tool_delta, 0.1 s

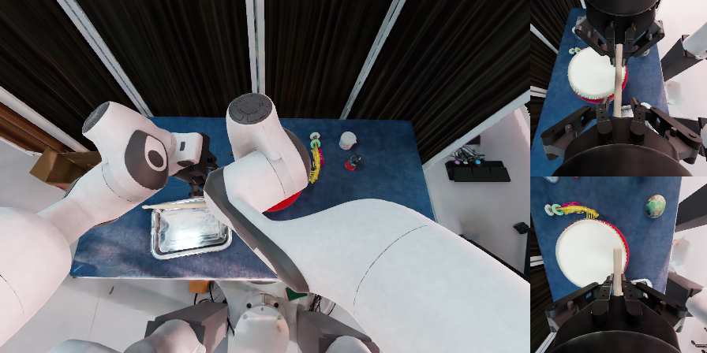R -19 658 254, 1 100 1, -3 1 -100, 14. L -125 654 253, 49 87 -2, -3 -1 -100, 45. Camera 873, 0 93 38, 100 0 0

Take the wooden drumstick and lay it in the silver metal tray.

R501505498499499500486 L499499508500501501500
